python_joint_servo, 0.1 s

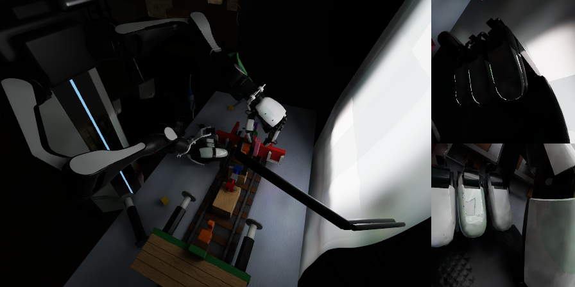R joints -30 -100 61 -66 -42 -143, 416 138 88, 99 -9 -10, 5 -50 86, 14, tips 39 88 66, 40 48 70, 23 74 8, 39 72 -5, 53 72 -17. L joints 11 -58 67 58 24 -11, 521 192 166, 3 -64 -77, 100 5 0, 33, tips 27 -102 74, 31 -43 75, 20 -74 9, 32 -73 -5, 47 -73 -20. Camera 619 -317 679, -32 60 -73, 88 47 0
right.servo_j([-0.528, -1.754, 1.068, -1.145, -0.740, -2.492])
right.gripper.move(0.014)
right.move_thumb(0.039, 0.088, 0.066)
right.move_index(0.040, 0.048, 0.070)
right.move_middle(0.023, 0.074, 0.008)
right.move_ring(0.039, 0.072, -0.005)
right.move_little(0.053, 0.072, -0.017)
left.servo_j([0.191, -1.007, 1.168, 1.015, 0.423, -0.194])
left.gripper.move(0.033)
left.move_thumb(0.027, -0.102, 0.074)
left.move_index(0.031, -0.043, 0.075)
left.move_middle(0.020, -0.074, 0.009)
left.move_ring(0.032, -0.073, -0.005)
left.move_little(0.047, -0.073, -0.020)

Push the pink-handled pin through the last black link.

right.servo_j([-0.519, -1.756, 1.072, -1.145, -0.737, -2.497])
right.gripper.move(0.000)
left.gripper.move(0.038)
left.move_thumb(0.027, -0.101, 0.074)
